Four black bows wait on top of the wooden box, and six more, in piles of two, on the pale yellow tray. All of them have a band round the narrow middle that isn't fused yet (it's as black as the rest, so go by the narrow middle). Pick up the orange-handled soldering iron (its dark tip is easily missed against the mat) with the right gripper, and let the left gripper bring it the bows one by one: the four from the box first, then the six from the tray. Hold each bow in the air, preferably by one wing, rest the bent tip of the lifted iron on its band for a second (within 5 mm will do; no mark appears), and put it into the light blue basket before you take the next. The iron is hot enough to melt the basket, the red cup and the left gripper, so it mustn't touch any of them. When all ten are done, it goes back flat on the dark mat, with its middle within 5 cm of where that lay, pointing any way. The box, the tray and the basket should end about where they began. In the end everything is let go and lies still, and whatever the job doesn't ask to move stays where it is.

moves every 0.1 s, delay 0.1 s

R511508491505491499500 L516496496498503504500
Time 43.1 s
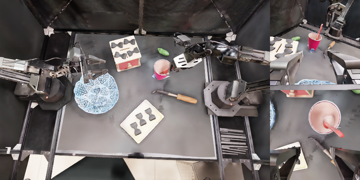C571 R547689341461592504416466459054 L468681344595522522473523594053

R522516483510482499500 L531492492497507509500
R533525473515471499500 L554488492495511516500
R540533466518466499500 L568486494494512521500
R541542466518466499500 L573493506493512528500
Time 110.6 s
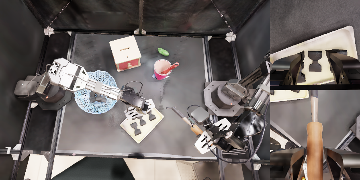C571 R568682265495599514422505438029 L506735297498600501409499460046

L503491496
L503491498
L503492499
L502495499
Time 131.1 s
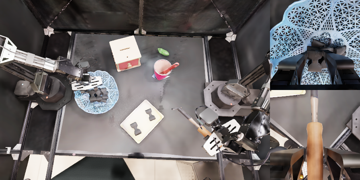C571 R575680263495599515422505437029 L440729329500600500402500479032

hold
hold
L500499500500500500515
L500499500500500500515
L500500500500500500512
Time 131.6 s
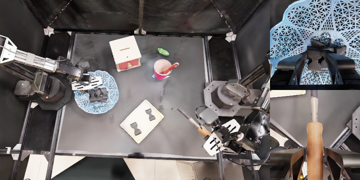C571 R575680263495599515422505437029 L440729329500600500402500479045

hold
hold
hold
hold
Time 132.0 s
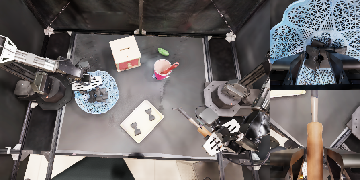C571 R575680263495599515422505438029 L440729329500600500402500479046

L499485500
L500469500
L510449498
L520437496500499498500
L540450488500497498500
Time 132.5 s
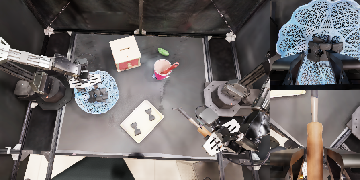C571 R575680263495599515422505438029 L441716329499600500402499478046

L557468482500496498500
L568486477500496499500
L572494475501496499500
L573498475500496498500
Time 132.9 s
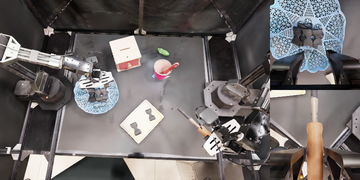C571 R575680263495599515422505438029 L462709322498600500404498472046

L574498474500496498500
L573498474500495498500
L573497474500496498500
L572496473500496497500
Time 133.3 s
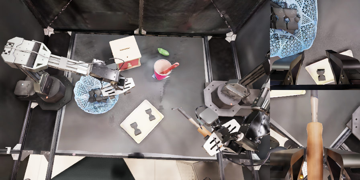C571 R575680263495599515422505438029 L487711315498600500406498466046

L572496473500496497500
L568503473500496497500
L563512475500496497500
L547525480500498497500
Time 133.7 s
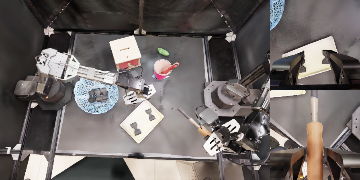C571 R575680263495599515422505438029 L510717307497600501408498460046

L534535484499499497500
L522533487499500496500
L516527489499500496500
L511509490500500496500
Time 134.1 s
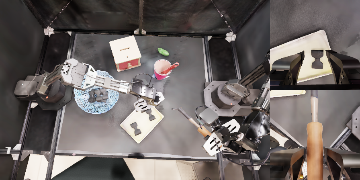C571 R575680263495599515422505438029 L517733305496600501409497460046

L508496491500500496500
L507487491500501496500
L507486492500501496500
L507486492499501496500
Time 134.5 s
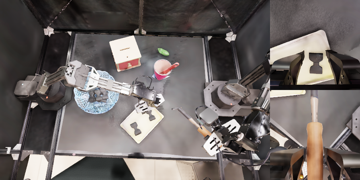C571 R575680263495599515422505438029 L518736305496600501409497459046

L507486492499501496500
L505487493500500496500
L504489496500500497500
L503490498
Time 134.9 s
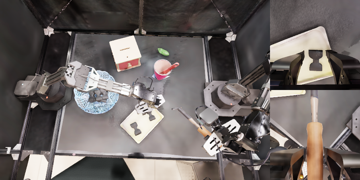C571 R575680263495599515422505438029 L518735303498600501408498460046

L502491501
L502493501
L501497501
hold
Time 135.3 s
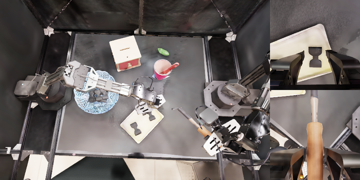C571 R575680263495599515422505438029 L519732302499600500408500460046

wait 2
L500510501
L500520501
L499519501
L496517502
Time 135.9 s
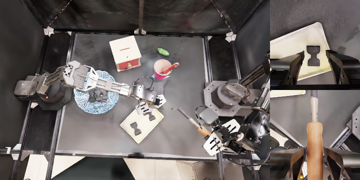C571 R575680263495599515422505438029 L521733302503600500408502460046

L494516502500500503500
L493516502500500504500
L495513502
L497508501
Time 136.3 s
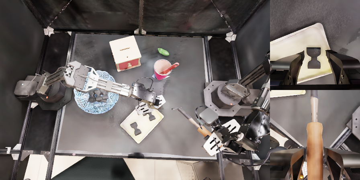C571 R575680263495599515422505438029 L520736302501600500408501460046

L498504501
L499502500
L500501500500500500470
L499501501501500500470
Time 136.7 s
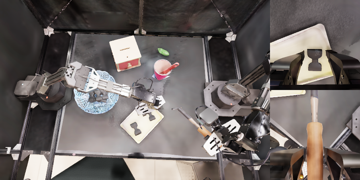C571 R575680263495599515422505438029 L519737302500600500408500460035

L500501500500500500481
L499501500500500500484
L499501500500500500484
L500500500500500500484
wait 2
L500487500
L500473500
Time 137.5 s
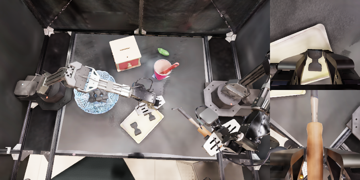C571 R575680263495599515422505438029 L519737302500600500408500460032

R485505503 L500451501
R470510506 L503429501
R452516508 L491427510499501495490
R441518509 L476437519499502495490
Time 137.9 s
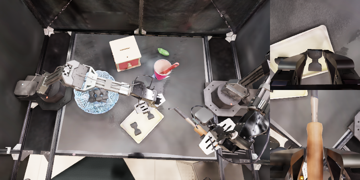C571 R567683265495599514423505437029 L516723303496600501408497461032

R438519509 L471458524500501496490
R439519510 L472474524500500497490
R449517513 L483486514
R459515517 L494490507
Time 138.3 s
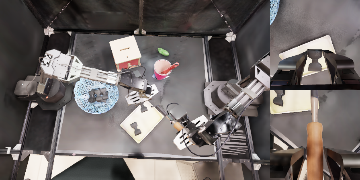C571 R546690271496599515422506438029 L506714310498600501408498462032

R474513512 L501492503
R484513507 L503491501
R492510502 L503490501
R497509500 L503490501
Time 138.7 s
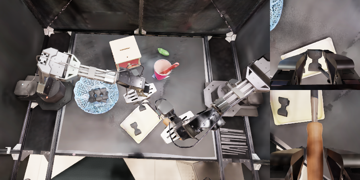C571 R540693273494599514422504438029 L505714311498600501408498462032

R500507502 L503492501
R500505502 L502495502
R500504502 L502498501
R500504502 L501498500
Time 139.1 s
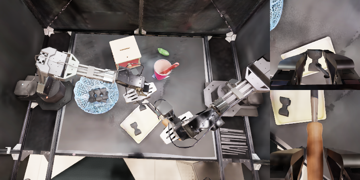C571 R540693273494599514422504438029 L506712311499600500408499462032

R500504502 L501499501
R501504502
R500502501
hold
